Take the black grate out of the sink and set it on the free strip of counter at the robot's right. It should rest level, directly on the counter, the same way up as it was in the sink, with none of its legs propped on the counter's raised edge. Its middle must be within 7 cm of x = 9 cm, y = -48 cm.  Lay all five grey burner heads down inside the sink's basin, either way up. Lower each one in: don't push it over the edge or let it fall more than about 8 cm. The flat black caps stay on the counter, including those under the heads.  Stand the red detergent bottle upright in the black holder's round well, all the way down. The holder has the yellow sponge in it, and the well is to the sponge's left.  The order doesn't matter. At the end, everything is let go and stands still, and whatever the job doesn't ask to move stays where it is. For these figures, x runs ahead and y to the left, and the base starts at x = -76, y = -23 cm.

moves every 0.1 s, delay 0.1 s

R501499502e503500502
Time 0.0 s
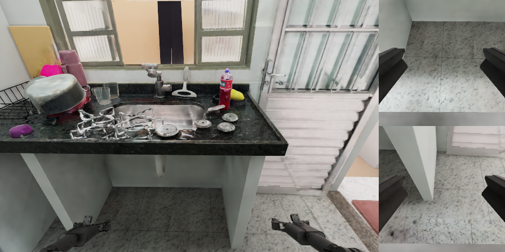C530 R606699377501566575600499500080e608643242 L396700375498567574600501501079e394644241 E500530

R506499505499500501500e510498508 L499498502
R510491513498499502500e520496518 L499498503
R515483520497499503500e530492527
R522475525497499503500e539486534
R530466528497499503500e546479538
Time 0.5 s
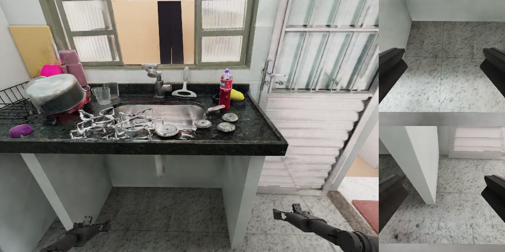C530 R610691385497567574600503501079e618640251 L396700375498567574600501501079e394644241 E500530

R539456528496500503500e551470542
R548444525495502503500e555459543
R557433520494504503500e557448540
R565421512494506503500e557438534
R571412501494508504500e555430523
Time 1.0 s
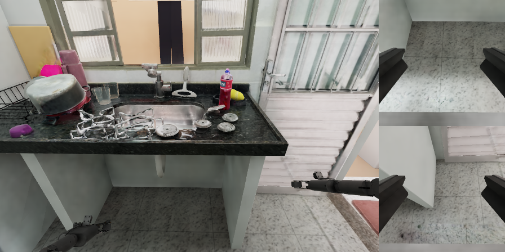C530 R632661398493573568599511498079e645619271 L396700376498567574600501501079e394644241 E500530

R575401488495511505500e553422512
R575395472495513506500e548420498
R571393457496514507500e541420485
R564394444498515509500e534425471
R555399432499514511500e527432461
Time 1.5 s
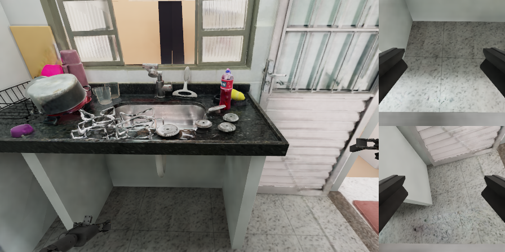C530 R669606385498578563594523475079e670579272 L396700376498567574600501501079e394644241 E500530

R546408423500514512500e520441453
R538418418502514512500e514451447
R527429417503512512500e508462445
R518443422503510512500e504474451
R512456430503508510500e501481454
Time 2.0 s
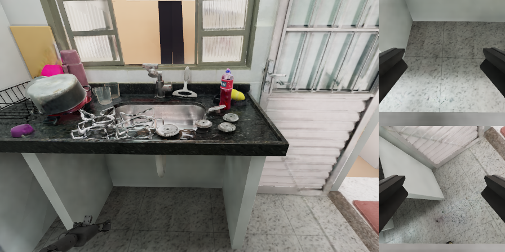C530 R688562344495576565578543456079e679552248 L397700376498567574600501501079e394644241 E500530

R507469441502506508500e498488462
R503479458503504507500e498494473
R502489476502503504500e498498483
R502496490e499499494
R501501497
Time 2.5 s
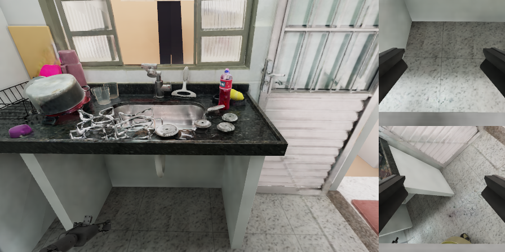C530 R691549321491572569569555452079e679546232 L397700376498567574600501501079e394644241 E500530

R501501499
hold
hold
R502501499
hold
hold
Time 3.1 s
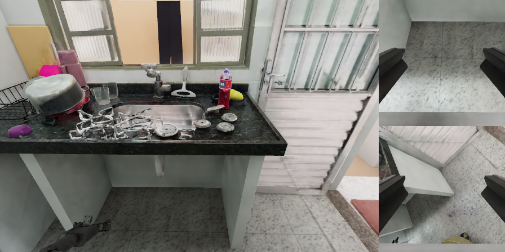C530 R690549320491572569568555452079e679546232 L396700376498567574600501501079e394644241 E500530

B504502504
B508505508
B513507510
B515509512
B516510513
B516510513
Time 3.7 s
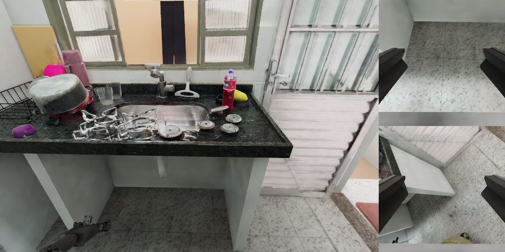C530 R689549315492572569568555451079e677546226 L396700372499567574600501500079e392643237 E500530

B516511513
B517510513
B517511514
B517510514
B516510514
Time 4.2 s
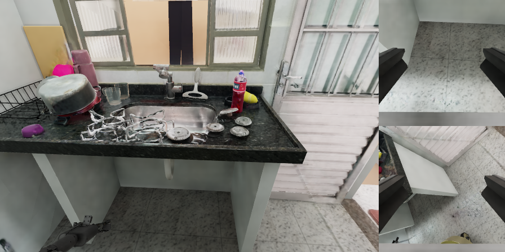C529 R691549323491572569568555452079e680547234 L397701378498567574600501501079e395644243 E500530

B516510514
B516510513
B516510513
B516510513
B516510513
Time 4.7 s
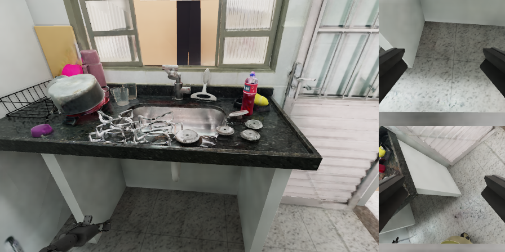C531 R687551319491572569568555451079e675548230 L393702375498567574600501501079e390645240 E500530

B516510514
B516510513
B516511513
B516511513
B516510514
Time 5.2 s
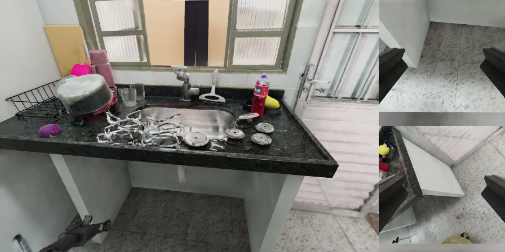C530 R689550319491572569568555451079e677547230 L395701375499567574600501501079e392644240 E500530

B517510514
B517510514
B517510514
B516510513
B516510513
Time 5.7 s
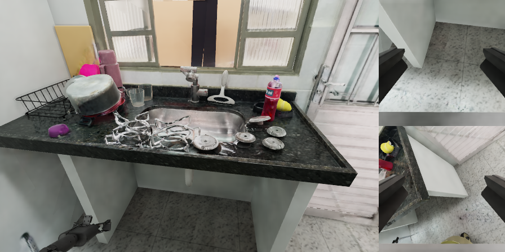C530 R689548321491572569569555452079e678546232 L394699374498567574600501502079e393643239 E500530

B516510513
B516510513
B516510513
B516510514
B516510514
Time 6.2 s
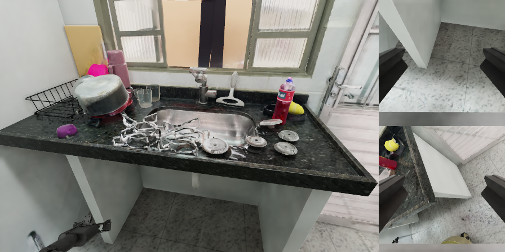C529 R688546319492572569568555451079e676544231 L395697376499567574600501500079e391641241 E500530

B516510513
B517510513
B517510513
B517510513
B516510514
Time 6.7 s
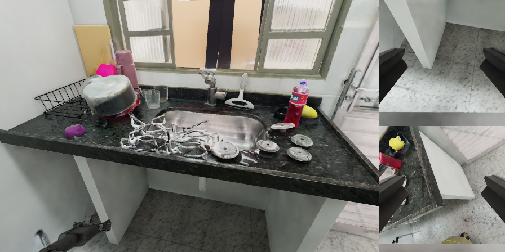C530 R690548321491572569569555452079e679546232 L396699374498567574600501502079e394643239 E500530

B516510514
B516510514
B516510513
B516510513
B516510513
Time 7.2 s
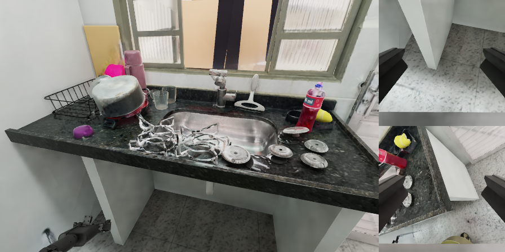C531 R690552321491572569569555452079e679549232 L396703374498567574600501502079e394646239 E500530

B516510513
B517510513
B517510514
B517510514
B517510513
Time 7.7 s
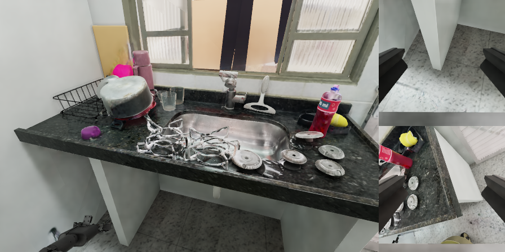C529 R691547322491572569568555452079e680545234 L397698377498567574600501501079e394642242 E500530

B516510513
B516510513
B516510513
B516510513
B516510514
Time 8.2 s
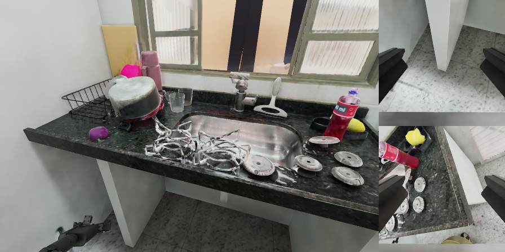C531 R690550319490572569569555452079e679547231 L395701372498567574600501502079e394644237 E500530

B516510514
B516510514
B517510513
B517510513
B517510513
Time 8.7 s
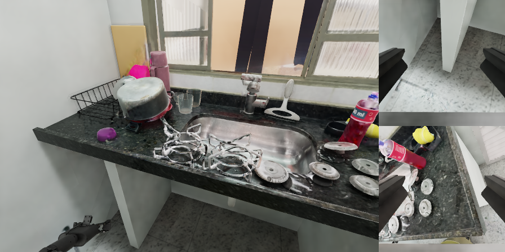C530 R689548319491572569568555451079e677546231 L395699376499567574600501501079e392643241 E500530

B516510513
B516510514
B516510514
B516510514
B517510513
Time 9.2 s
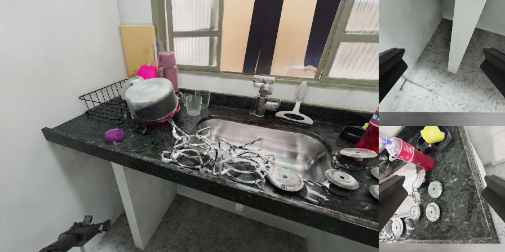C530 R691548321491572569569555452079e680545232 L396699374498567574600501502079e395642239 E500530

B517510513
B517510513
B516510513
B516510513
B516510514
